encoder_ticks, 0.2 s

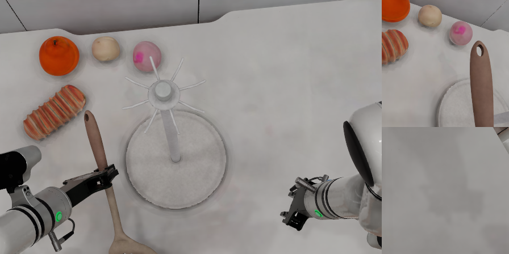R joints 116 88 -60 118 123 28 10, 240 -172 114, 9 14 -99, -85 52 0, 32. L joints -28 -57 146 123 -31 -32 -93, 326 155 171, 46 -43 -78, 0 -88 48, 18. Camera 151 22 1000, 28 -3 -96, -11 -99 0
3367,3050,1366,3391,3442,2371,2163,32,1730,1400,3711,3446,1694,1688,995,18

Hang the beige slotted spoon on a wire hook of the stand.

3367,3050,1366,3391,3442,2371,2163,33,1924,1387,3643,3497,1910,1762,1033,0
